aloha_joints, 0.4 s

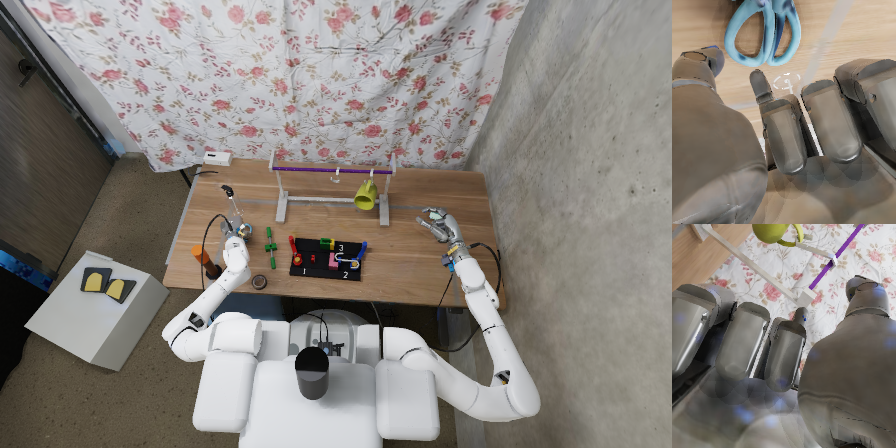R joints -112 -58 44 -127 49 -5 1, 487 -317 348, 42 86 -28, -81 49 30, 43, tips -66 -135 238, -61 -188 238, -29 -143 139, -8 -144 135, 11 -149 126. L joints 57 52 22 -112 35 54 -13, 555 384 62, 17 -2 -99, 69 71 11, 26, tips -64 149 220, -63 185 221, -33 154 124, -12 156 120, 8 162 113. Camera -193 -43 1420, 51 2 -86, 5 -100 0
[0.991, 0.905, 0.392, -1.957, 0.606, 0.934, -0.225, 0.27, -0.064, 0.149, 0.220, -0.063, 0.185, 0.221, -0.033, 0.154, 0.124, -0.012, 0.156, 0.120, 0.008, 0.162, 0.113, -1.961, -1.010, 0.761, -2.209, 0.852, -0.081, 0.015, 0.45, -0.066, -0.135, 0.238, -0.061, -0.188, 0.238, -0.029, -0.143, 0.139, -0.008, -0.144, 0.135, 0.011, -0.149, 0.126]

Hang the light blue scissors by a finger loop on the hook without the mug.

[0.957, 0.843, 0.381, -1.925, 0.579, 1.007, -0.250, 0.26, -0.064, 0.149, 0.220, -0.063, 0.184, 0.221, -0.033, 0.154, 0.124, -0.012, 0.156, 0.120, 0.008, 0.162, 0.113, -1.961, -1.010, 0.761, -2.209, 0.852, -0.081, 0.015, 0.47, -0.066, -0.135, 0.237, -0.061, -0.187, 0.238, -0.029, -0.143, 0.139, -0.008, -0.144, 0.134, 0.011, -0.149, 0.126]
